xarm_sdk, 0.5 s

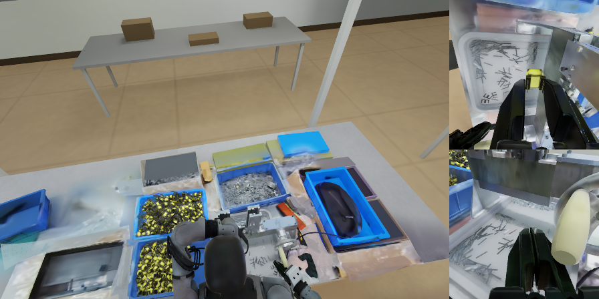R 118 -193 121, 82 53 -21, 55 -84 0, 0. L 169 -14 203, 23 2 -97, 96 15 23, 17. Camera -120 5 1100, 67 -3 -74, -8 -100 -3
right.set_servo_cartesian([117.6, -192.7, 120.8, -180.0, -77.9, 33.1])
right.set_gripper_position(0)
left.set_servo_cartesian([168.8, -14.3, 202.6, 166.6, 1.0, 98.6])
left.set_gripper_position(178)

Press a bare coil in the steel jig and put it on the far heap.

right.set_servo_cartesian([117.7, -192.6, 120.8, -179.9, -77.9, 33.1])
left.set_servo_cartesian([182.1, 110.6, 191.2, 166.9, 4.4, 114.8])
left.set_gripper_position(109)
